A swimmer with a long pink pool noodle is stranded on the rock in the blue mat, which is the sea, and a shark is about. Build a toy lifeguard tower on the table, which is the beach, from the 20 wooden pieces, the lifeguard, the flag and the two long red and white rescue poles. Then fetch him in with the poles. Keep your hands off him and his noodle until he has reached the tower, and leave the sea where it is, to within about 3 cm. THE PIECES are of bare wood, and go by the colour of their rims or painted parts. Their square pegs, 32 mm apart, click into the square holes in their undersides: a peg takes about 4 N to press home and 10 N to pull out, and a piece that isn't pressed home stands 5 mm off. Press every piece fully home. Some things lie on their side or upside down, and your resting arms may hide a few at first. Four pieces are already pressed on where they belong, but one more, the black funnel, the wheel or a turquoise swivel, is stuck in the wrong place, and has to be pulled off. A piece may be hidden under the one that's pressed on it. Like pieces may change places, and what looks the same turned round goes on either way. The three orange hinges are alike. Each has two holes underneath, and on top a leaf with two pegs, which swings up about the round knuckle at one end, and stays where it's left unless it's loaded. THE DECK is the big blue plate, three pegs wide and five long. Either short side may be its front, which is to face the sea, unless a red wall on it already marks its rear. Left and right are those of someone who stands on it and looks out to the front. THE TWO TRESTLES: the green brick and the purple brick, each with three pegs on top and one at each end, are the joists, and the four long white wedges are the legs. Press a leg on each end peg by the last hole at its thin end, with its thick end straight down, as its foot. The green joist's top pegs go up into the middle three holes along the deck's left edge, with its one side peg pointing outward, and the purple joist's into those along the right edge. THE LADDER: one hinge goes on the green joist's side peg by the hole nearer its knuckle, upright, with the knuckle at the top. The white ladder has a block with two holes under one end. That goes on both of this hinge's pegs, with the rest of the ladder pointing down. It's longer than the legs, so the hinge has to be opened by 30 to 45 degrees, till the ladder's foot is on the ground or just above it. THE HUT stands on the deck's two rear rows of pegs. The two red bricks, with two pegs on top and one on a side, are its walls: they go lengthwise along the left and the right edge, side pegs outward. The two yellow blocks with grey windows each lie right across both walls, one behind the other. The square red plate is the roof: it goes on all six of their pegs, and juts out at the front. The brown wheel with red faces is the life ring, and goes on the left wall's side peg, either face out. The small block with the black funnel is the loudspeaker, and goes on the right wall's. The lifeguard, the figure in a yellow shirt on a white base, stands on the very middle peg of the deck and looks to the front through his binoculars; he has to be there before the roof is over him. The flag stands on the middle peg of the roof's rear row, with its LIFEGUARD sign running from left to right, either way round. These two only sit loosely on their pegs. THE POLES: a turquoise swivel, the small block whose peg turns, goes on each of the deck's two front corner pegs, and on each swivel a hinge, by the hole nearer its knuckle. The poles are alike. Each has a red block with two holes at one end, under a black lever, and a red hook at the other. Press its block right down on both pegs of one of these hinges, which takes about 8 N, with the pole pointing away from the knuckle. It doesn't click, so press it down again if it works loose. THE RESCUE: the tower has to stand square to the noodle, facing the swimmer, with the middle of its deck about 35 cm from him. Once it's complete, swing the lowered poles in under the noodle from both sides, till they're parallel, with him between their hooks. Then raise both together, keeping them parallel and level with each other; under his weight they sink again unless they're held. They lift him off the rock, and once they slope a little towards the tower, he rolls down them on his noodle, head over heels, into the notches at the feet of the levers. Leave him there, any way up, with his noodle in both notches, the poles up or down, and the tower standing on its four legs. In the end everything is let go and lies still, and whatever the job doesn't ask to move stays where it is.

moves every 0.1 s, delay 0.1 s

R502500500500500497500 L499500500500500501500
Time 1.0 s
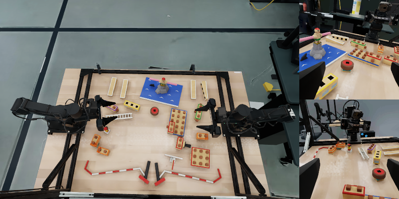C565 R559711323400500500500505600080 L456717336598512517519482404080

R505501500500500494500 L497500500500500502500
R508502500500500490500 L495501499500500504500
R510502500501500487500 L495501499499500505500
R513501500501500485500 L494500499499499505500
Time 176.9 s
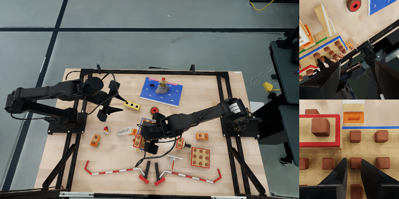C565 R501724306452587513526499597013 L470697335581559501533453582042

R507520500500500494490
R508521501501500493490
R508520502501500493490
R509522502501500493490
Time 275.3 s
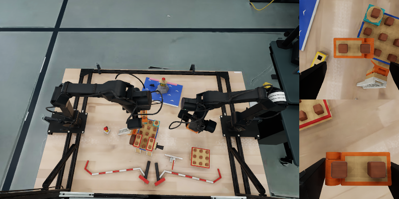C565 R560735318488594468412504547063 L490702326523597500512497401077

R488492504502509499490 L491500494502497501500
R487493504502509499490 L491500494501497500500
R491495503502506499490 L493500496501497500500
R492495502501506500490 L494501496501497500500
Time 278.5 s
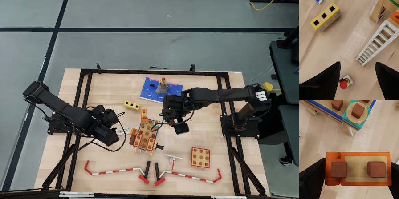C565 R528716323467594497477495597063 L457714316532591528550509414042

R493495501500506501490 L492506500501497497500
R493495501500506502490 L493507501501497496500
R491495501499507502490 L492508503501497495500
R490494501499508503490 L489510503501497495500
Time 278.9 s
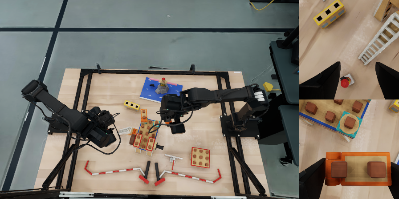C565 R525714323464593500486495599063 L453717316536588531554508416042

R490493501500509503490 L489509502501496495500
R494496501500506502490 L493506501501497497500
R493496500499506502490 L494507502500498496500
R492496501499507502490 L492509503500498495500
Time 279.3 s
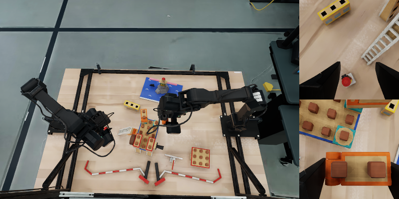C565 R522711324461592504497495600063 L449720317539586534558505419042

R490494501499509503490 L491511503501497494500
R490494501499508503490 L491511503500497495500
R493497500499506502490 L494507502500498496500
R495498500500505502490 L495508502500499497500
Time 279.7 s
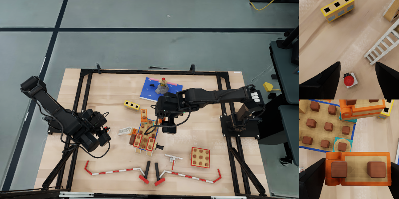C565 R518709324458591506508497600063 L446724318544582536561502421042

R494498500499505502490 L496508502500499497500
R494498500499506502490 L495509503500498496500
R495498500499505502490 L496508502500498496500
R495498500499505502490 L496508502500499497500
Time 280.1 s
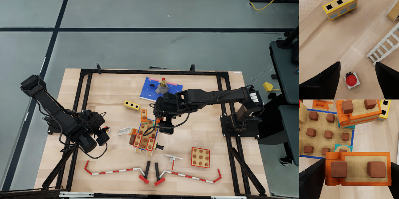C565 R516709323457590508515498599063 L444727319547580537562499422042

R495498501499504502490 L496507502500499498500
R495498501500504502490 L496506502500499498500
R497499500 L498504501
R498502500 L499504501
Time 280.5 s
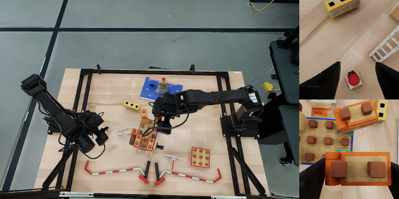C565 R514708323455589510520499598063 L442730320549579537564497423042

R498505501500502501490 L499504500500500499500
R499506500 L499505500
R499505500 L499505500
R499504500499501500490 L499505501
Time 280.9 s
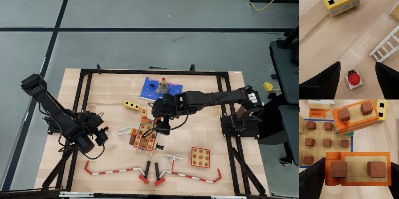C565 R513710323454588511522499598063 L442732320550578537563496423042

R499504500 L499505501500499499500
R499505500500501501490 L499505501
R498505500 L499505500
R498505499500502500490 L499505500
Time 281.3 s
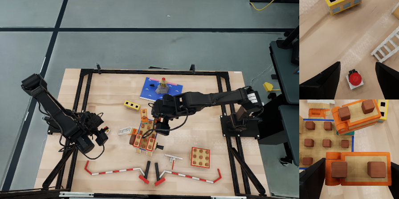C565 R513712323454588511523500597063 L442733320550578537564495423042

R499504500 L499505500500500499500
R499505501 L499505501
R499505500500501501490 L499504501
R499502500 L499502500
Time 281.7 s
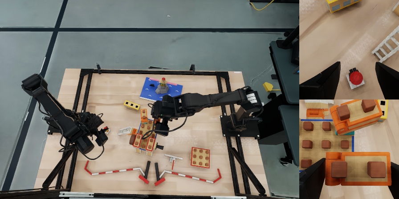C565 R512714323454588512525500597063 L441735321551578537564495423042

hold
hold
hold
R501500500 L500506500
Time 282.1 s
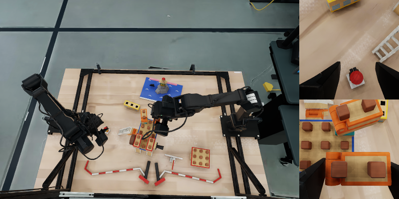C565 R512714323453588512525500597063 L441736320551578537564495423042

R501502500 L499512500
L499510499
R501502500 L499510499
R500503501 L499512499501500499500
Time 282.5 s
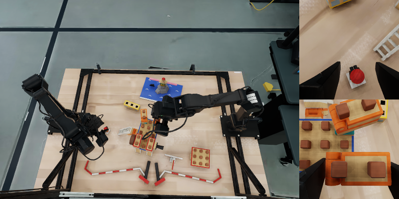C565 R513714323453588512525500597063 L441739320551577537564495423042

R500503500 L499511499
R500504500 L499511499
R500504500 L499512499
R500503500 L499508500
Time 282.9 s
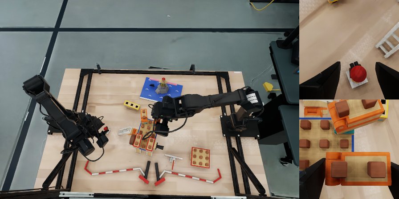C565 R513715323453588512525500597063 L440744320552577538564495423042

R500503500 L500506500
R500504500 L499508499
R500504500 L499506500500500500460
R500505500 L500503500500500500460
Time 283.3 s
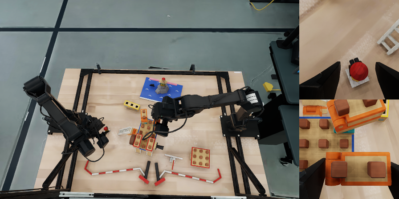C565 R512717323453587512525500597063 L440746320552577538564495423036

R500506500 L500501500500500500471
R500507500 L500500500500500500479
R501507500499500499490 L500500500500500500479
R502508500 L500500500500500501479
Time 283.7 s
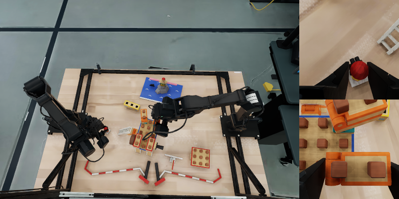C565 R512718323453587512525500597063 L440747320552577538564495423021

R503508500500500497490
R503509500500500497490
R502506500
R503508500500500497490
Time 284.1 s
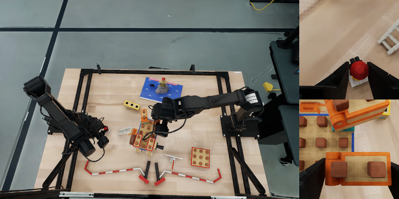C565 R513719323453587512525501597063 L440747320551577538564495423021

R503509500500500497490
R503509500500500497490
R503509500500500497490
R503508500
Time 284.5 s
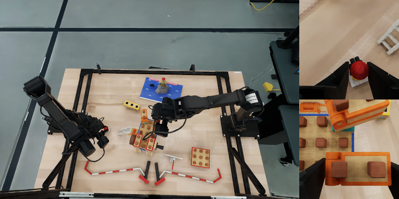C565 R513719323453587512525501597063 L440747320551577538564495423021

R502506500
R501504500
R500503500500500499490
R500502500
R502503500
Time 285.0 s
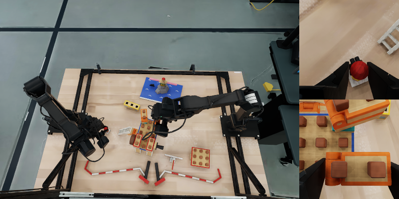C565 R513719323454588512525500597063 L440747320551577538564495423021

R500501500500500500490
R500499500
R500499500500500500490
R499497500500500501490
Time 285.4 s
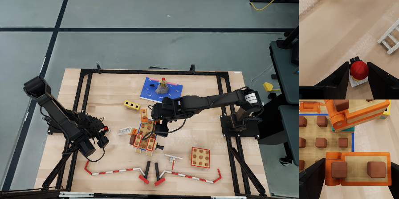C565 R513719323454588512525500597063 L440747320551577538564496423021

R499497500
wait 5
R501501499500504501490
R501503499500508500490
R502502500500512500490
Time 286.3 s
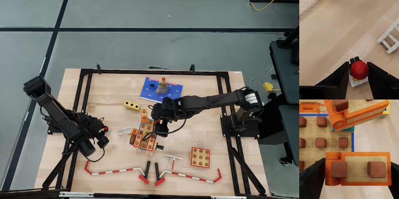C565 R513719323454588513529500596063 L440747320551577538564495423021

R501501501499514500490
R502501500499515500490
R502501500499515500490
R502502499500513500490
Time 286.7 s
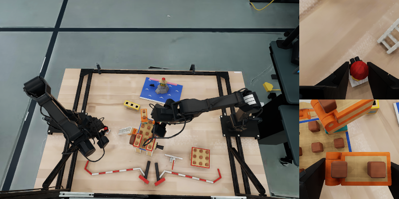C565 R513719323457588522546501589063 L440747320551577538564495423021

R501501500500512500490
R501501500500507500490
hold
hold
